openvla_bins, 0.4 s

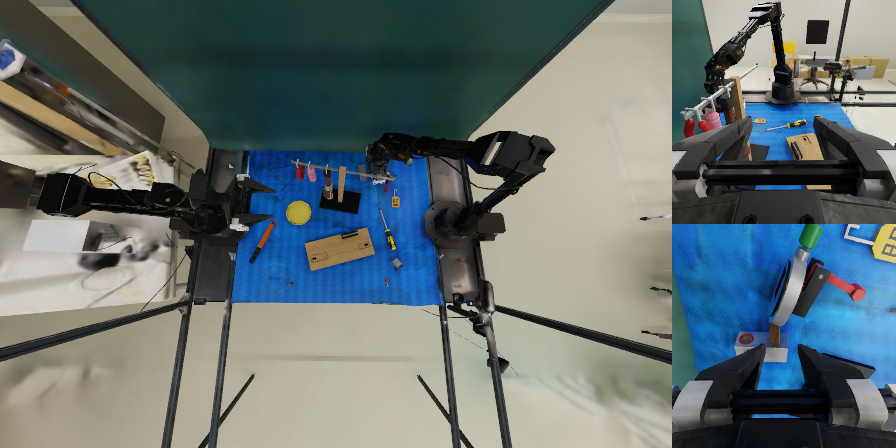R 151 -217 796, -1 20 98, 15 97 -19, 34. L -181 -57 518, 100 1 -1, -1 98 -22, 62. Camera 802, 0 -20 -98

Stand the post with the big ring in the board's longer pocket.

129 129 131 126 131 131 138 128 128 128 128 128 128 253
